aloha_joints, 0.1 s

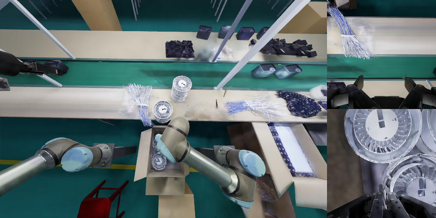R joints 150 -12 103 -184 -96 -23, 160 39 -288, 9 -2 -100, -99 10 -10, 5. L joints 73 -126 111 -104 -83 -14, 377 520 534, 48 0 -88, 0 100 0, 88. Camera 83 4 869, 36 0 -93, 2 -100 0
[1.273, -2.205, 1.942, -1.809, -1.443, -0.249, 1.00, 2.623, -0.211, 1.805, -3.211, -1.671, -0.410, 0.06]

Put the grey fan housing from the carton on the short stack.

[1.273, -2.205, 1.942, -1.809, -1.443, -0.249, 1.00, 2.612, -0.301, 1.866, -3.169, -1.631, -0.416, 0.00]
